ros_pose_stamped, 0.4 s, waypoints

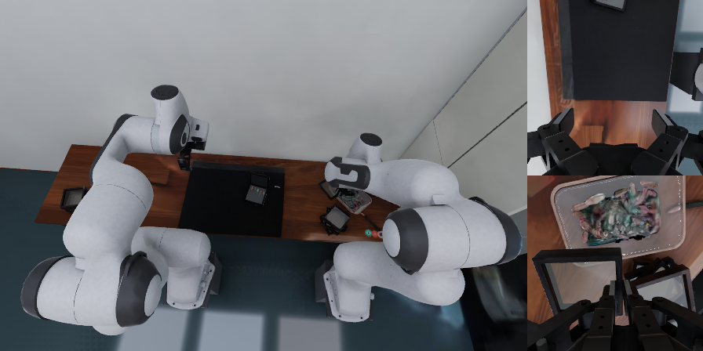R 321 -274 132, -9 5 -99, -82 -57 5, 7. L 330 309 311, 1 2 -100, -100 0 -1, 85. Camera -178 17 1156, 47 3 -88, 7 -100 1
right_pose: {position: {x: 0.3208, y: -0.2742, z: 0.1320}, orientation: {x: 0.883, y: -0.466, z: -0.053, w: 0.000}}
right_gripper: {position: 0.0072}
left_pose: {position: {x: 0.3302, y: 0.3087, z: 0.3109}, orientation: {x: -0.706, y: 0.708, z: 0.005, w: 0.011}}
left_gripper: {position: 0.0849}

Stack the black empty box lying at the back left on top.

right_pose: {position: {x: 0.2495, y: -0.3028, z: 0.1366}, orientation: {x: 0.989, y: -0.097, z: -0.115, w: 0.005}}
right_gripper: {position: 0.0000}
left_gripper: {position: 0.0850}
